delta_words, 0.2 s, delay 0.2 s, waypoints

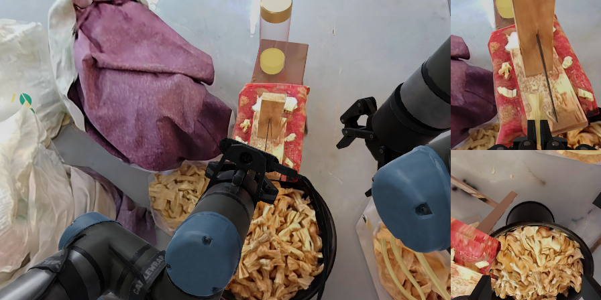R 176 522 212, -24 97 -9, 35 0 -94, 87. L -1 587 246, 19 74 65, 91 12 -40, 8. Camera 1058, -7 90 44, 100 8 0

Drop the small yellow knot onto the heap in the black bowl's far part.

R right 0 cw 1 open 1 L left 15 down 1 near 56 tipnear 3 ccw 25 tipright 5 close 7
